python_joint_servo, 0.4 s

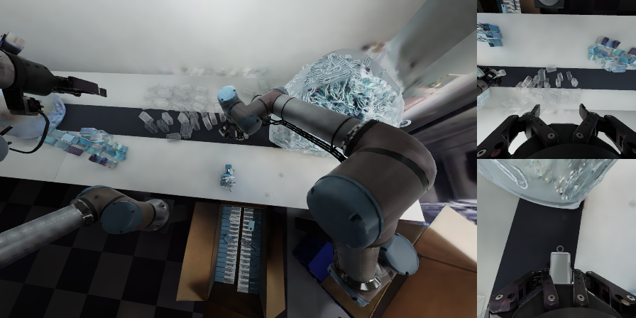R joints 131 -48 74 -111 -97 -58, 471 71 705, 2 -14 -99, -99 -17 0, 42. L joints 73 -125 111 -103 -82 -16, 379 534 1087, 48 -1 -88, -1 100 -2, 88. Camera 82 12 1432, 31 8 -95, 10 -99 -5
right.servo_j([2.291, -0.839, 1.293, -1.938, -1.698, -1.007])
right.gripper.move(0.042)
left.servo_j([1.271, -2.186, 1.938, -1.796, -1.439, -0.271])
left.gripper.move(0.088)

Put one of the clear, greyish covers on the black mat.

right.servo_j([2.290, -0.825, 1.298, -1.961, -1.698, -1.007])
right.gripper.move(0.002)
